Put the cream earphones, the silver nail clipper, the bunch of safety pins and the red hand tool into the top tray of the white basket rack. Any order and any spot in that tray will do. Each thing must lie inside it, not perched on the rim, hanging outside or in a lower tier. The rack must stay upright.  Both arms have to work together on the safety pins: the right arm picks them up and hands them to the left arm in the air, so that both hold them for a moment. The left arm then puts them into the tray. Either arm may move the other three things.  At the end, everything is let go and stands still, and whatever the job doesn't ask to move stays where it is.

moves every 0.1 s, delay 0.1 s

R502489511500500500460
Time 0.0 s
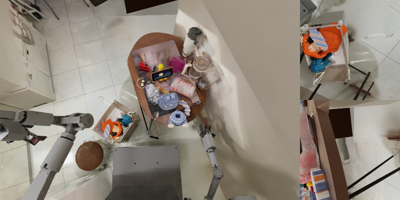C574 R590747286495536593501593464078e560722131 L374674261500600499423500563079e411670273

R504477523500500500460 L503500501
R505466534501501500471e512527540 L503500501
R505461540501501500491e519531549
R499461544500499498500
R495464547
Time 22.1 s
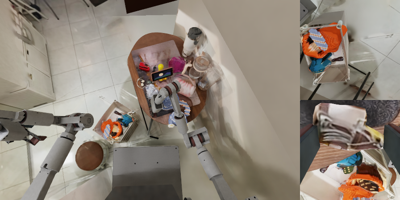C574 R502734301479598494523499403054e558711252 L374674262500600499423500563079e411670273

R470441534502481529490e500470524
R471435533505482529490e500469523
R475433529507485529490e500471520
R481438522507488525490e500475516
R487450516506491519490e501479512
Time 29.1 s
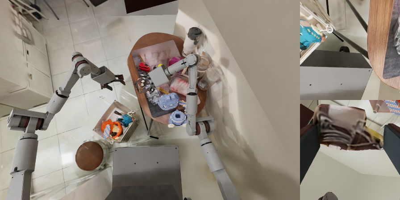C574 R484690322425564484549538422054e558691267 L458702329535594502590466527079e377664271

L537456485510502481500e473497492
L530462482507502485500e478497493
L521471483505502489500e484498494
L512484489503501493500e490500496
L503495496e496500498
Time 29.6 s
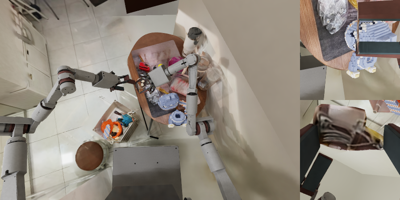C574 R484690322425564484549538422054e558691267 L476682322562577513576437517079e365663268

hold
hold
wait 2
L509511502e504500501
L526531506e510502503
L527536505e512503504
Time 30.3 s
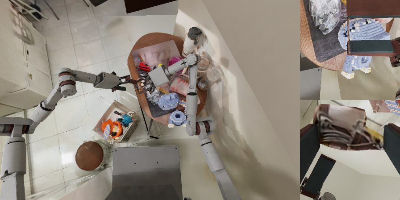C574 R484690322425564484549538422054e558691267 L480684322564576514574435516079e364663267

L512518501e507501502
L502503500
hold
hold
hold
L500500500500500500460
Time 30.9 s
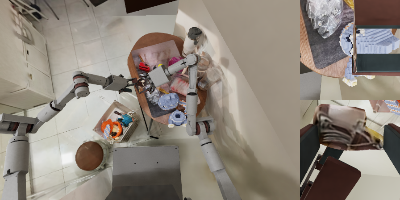C574 R484690322425564484549538422054e558691267 L485692323563576514575435517079e367664268

L500500500500500500460
L500501500500500500460
L500500500500500500460
L500500500500500500467
L500500500500500500483
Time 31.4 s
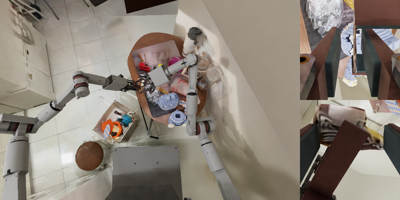C574 R484690322425564484549538422054e558691267 L485692323563576514575435517018e367664268

hold
hold
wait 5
R500500500500500500526
R500500500500500500526
R500500500500500500522
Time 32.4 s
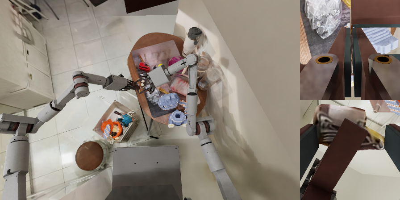C574 R483690322425564484549539422064e558691267 L485691323563576514574435516002e367664268

R500500500500500500506
hold
hold
R509496498501500499500e503501500
R531486494504500498500e513502503
R556477489508500496500e523504505
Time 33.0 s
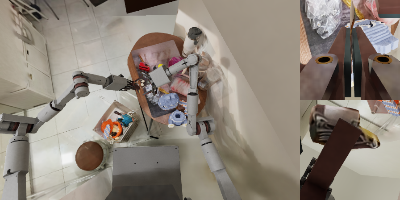C574 R487689321426566485550539423078e560691267 L485691323563576514574435516002e367664268

R571476483510500493500e530503507
R572481479510501492500e532503506
R561487479509501492500e527503504
R538494486506501494500e517501502
R514498495502501498500e507501501
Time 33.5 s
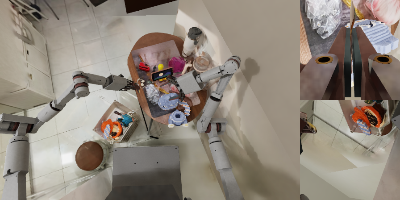C574 R520679311435576496556544430078e573692270 L485691323563576514574435516002e367664268

R503499500
hold
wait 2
L499510500500500502499e501500500
L493534498498497508499e500501500
L485562493497495514499e500501499
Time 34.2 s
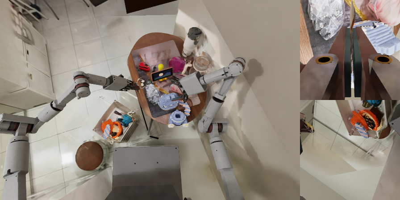C574 R523678310436577497556544430078e575692270 L484695323561578514576438517002e367664268

L476582489497494518499e498502498
L466593486498493521499e498502498
L458592483499494522499e498502499
L453584481500495521499e498501499
L454570483502496519499e498500499
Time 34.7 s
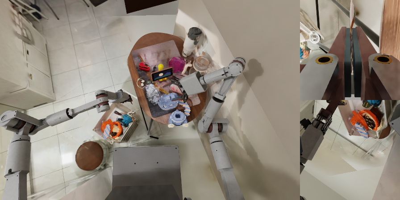C574 R523678310436577497556544430078e575692270 L467741317527595517590469530002e366665267

L461551486502498514499e498500499
L476529491501500508499e498500499
L491511496500500503499e500500500
L499502499
hold
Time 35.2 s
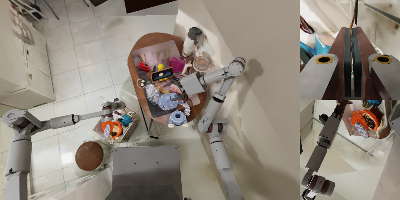C574 R523678310436577497556544430078e575692270 L453760312509598519593485533002e365665267

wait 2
L497509499500500501499e501500501
L488532496501500504499e504500502
L475556492502500508499e508500503
L464568490502501510499e510500504
L459565491503502510499e510499504
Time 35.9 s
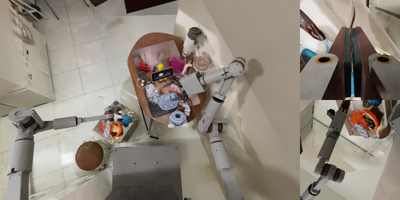C574 R523678310436577497556544430078e575692270 L446776310502598522594491533002e367665268

L460552493503503508499e509498504
L472531495501503505499e505498502
L488511499e502500501
hold
hold
